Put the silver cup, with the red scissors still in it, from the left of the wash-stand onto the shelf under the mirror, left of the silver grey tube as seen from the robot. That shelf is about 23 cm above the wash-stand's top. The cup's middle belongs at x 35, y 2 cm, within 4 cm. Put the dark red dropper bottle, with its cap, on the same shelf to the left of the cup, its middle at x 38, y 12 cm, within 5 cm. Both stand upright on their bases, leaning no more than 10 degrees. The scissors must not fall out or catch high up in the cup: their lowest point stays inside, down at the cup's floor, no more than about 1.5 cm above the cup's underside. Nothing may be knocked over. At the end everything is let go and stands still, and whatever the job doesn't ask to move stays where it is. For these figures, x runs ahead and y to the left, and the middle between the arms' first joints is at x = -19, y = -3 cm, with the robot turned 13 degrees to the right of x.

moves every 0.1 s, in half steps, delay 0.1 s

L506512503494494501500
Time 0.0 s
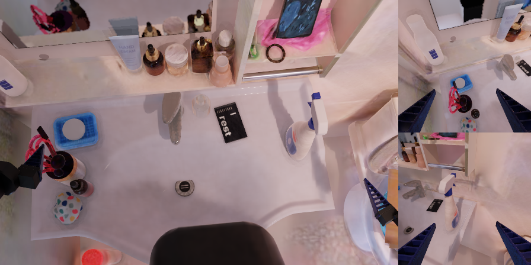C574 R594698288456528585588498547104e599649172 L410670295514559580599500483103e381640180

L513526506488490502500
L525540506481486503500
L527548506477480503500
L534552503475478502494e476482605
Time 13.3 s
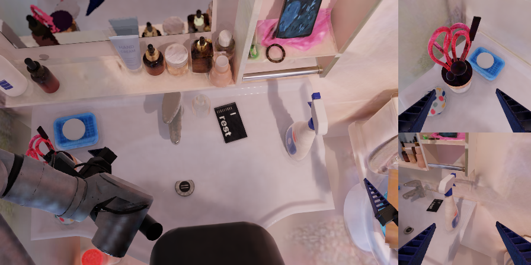C574 R594698288456528585588498547104e599649172 L419724292440565547561499579103e414631269

L492524489e513510510
L493520491e515506508
L495516493
L497512493
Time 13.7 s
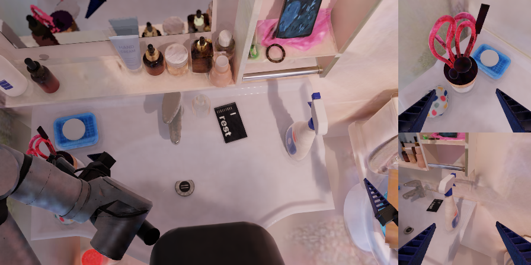C574 R594698288456528585588498547104e599649172 L418728291440565546561500579103e416634270

L495514493
L495514493
L495514491
L497510493500502502500
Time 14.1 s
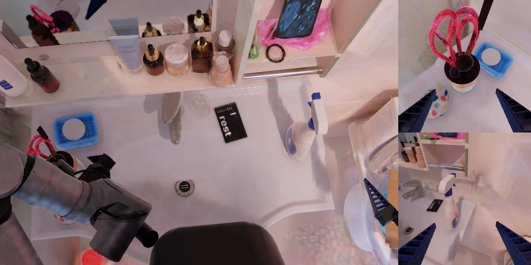C574 R594698288456528585588498547104e599649172 L417730290440565546561500579103e416635271

L499506496
L498502498
hold
hold
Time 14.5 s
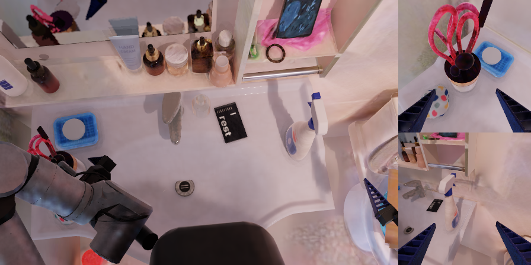C574 R594698288456528585588498547104e599649172 L417731289440564547561500579103e416637272

hold
L483518505500506500500
L469534515500512500500
L455544517498510502500
L451544527498508500500
L463530519e458520483
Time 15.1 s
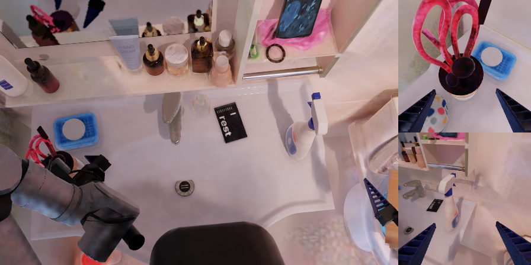C574 R594698288456528585588498547104e599649172 L412738294444564552568500573103e412640271

L472522514e467522489
L481524519
L488516514500500500460
L493504503500500500460
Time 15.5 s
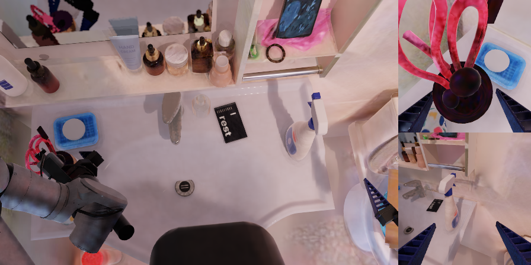C574 R594698288456528585588498547104e599649172 L406743298444565552569500573096e406643268

L498500500500500500472
L500502500500500500487
L500502498500500500487
L500502498500500500486
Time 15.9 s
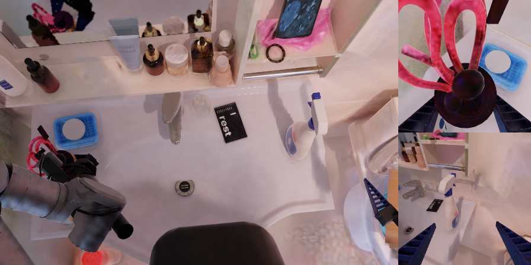C574 R594698288456528585588498547104e599649172 L406743298444564552569500573075e406643268

L500488498
L500474500
L503454509
L508446513502504500490e478464472
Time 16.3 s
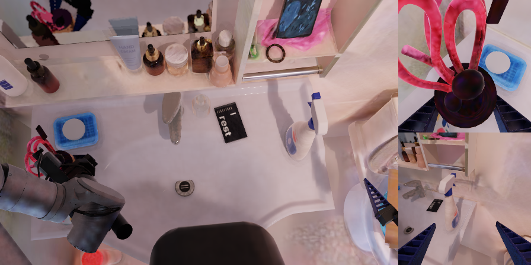C574 R594698288456528585588498547104e599649172 L405740297444565552569501573075e405640267

L515442521502508498490e478464470
L515444519502506498490
L512466516
L507488507
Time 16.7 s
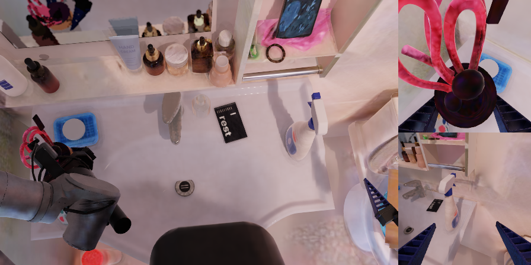C574 R594698288456528585588498547104e599649172 L408730300446565554571501570075e402633262

hold
L502496502
L500496502
L502496502
L500496502
L500498502
hold
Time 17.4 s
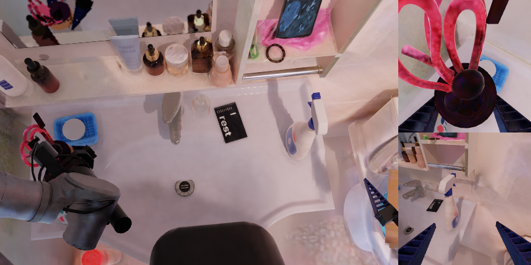C574 R594698288456528585588498547104e599649172 L408729301447565555572500570075e402632261

hold
L508476511500504500490
L517452521500510500490
L531426535500516498490
L536412540500520498490
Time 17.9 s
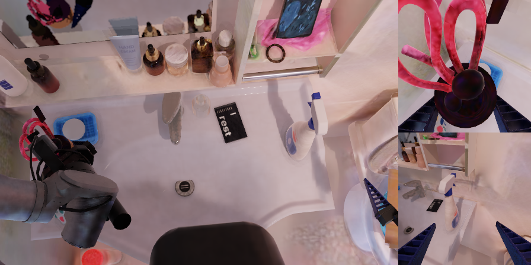C574 R594698288456528585588498547104e599649172 L410723303449565556575501566075e400628258

L546400546504528499490
L546400540502532498490
L545406533503534496490
L544410531505536497490
